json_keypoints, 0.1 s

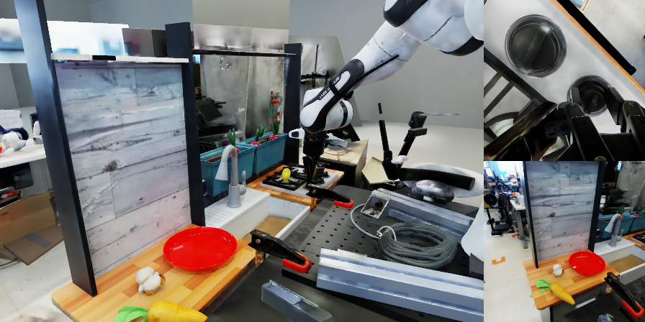R 508 -483 34, -1 -1 -100, -72 70 0, 32. Camera 107 522 440, 56 -78 -29, -81 -58 0
{"arm": {"points": [509.0, -481.8, 154.4, 526.5, -501.2, 34.4, 489.2, -465.1, 34.4]}}

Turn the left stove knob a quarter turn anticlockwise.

{"arm": {"points": [511.5, -483.0, 149.2, 538.2, -505.2, 29.1, 484.2, -459.8, 29.4]}}
